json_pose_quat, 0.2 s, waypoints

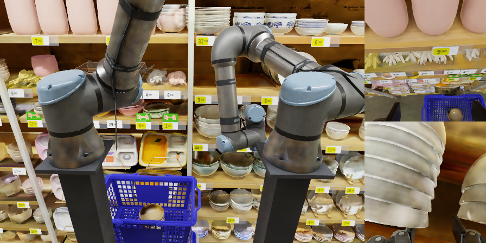R 606 -297 -113, 92 -4 -38, -5 97 -23, 49. L 371 363 440, 49 2 -87, -2 -100 -3, 87. Camera -575 -18 399, 90 3 -44, 3 -100 0
{"right": {"position": [0.606, -0.297, -0.113], "rotation": [0.549, -0.086, 0.828, -0.080], "gripper": 0.049}, "left": {"position": [0.371, 0.363, 0.440], "rotation": [0.015, -0.968, 0.012, -0.251], "gripper": 0.087}}

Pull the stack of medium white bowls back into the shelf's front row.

{"right": {"position": [0.587, -0.296, -0.105], "rotation": [0.550, -0.086, 0.827, -0.080], "gripper": 0.050}, "left": {"gripper": 0.088}}
